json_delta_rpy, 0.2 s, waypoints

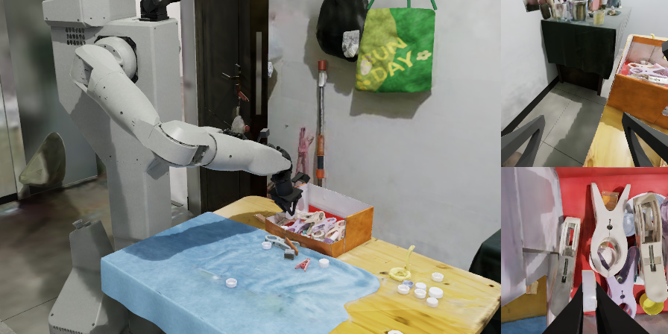R 562 33 65, 14 28 -95, 89 -45 0, 11. L 450 248 155, 95 2 -32, 1 -100 -1, 90. Camera 1060 -1711 889, -32 88 -34, 94 35 0

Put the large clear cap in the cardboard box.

{"right": {"position": {"x": -1.2, "y": -2.5, "z": -12.6}, "rotation": {"roll": -0.2, "pitch": 0.0, "yaw": -0.3}, "grip": 0.00}, "left": {"position": {"x": 0.1, "y": -2.0, "z": 1.0}}}
